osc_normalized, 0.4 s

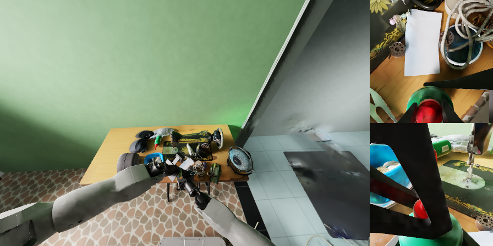R 469 99 46, 79 60 -13, 61 -80 0, 42. L 470 103 81, 41 -42 -81, -72 -69 -1, 20. Base. Camera 156 61 788, 71 0 -70, 0 -100 0

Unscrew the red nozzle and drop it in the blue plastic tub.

[-0.001, 0.002, 0.002, 0.004, -0.003, 0.000, 1.00, 0.002, -0.002, 0.079, 0.008, -0.003, 0.092, 1.00, 0.000, 0.000, 0.000]
